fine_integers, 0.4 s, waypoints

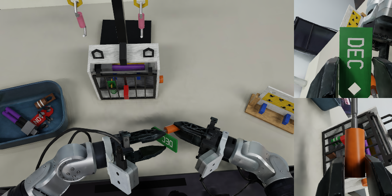R 251 -80 115, 46 88 -7, 41 -15 90, 17. L 199 -32 198, 19 -97 -17, -61 2 -79, 29. Camera 64 3 709, 41 -2 -91, -6 -100 0
25081,-7986,11482,10171,20360,21305,1671,19926,-3178,19757,8940,-20202,18186,2875

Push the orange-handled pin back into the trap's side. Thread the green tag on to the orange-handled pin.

25784,-7675,13019,7802,18879,23211,0,19941,-3289,19963,8864,-20093,18297,0
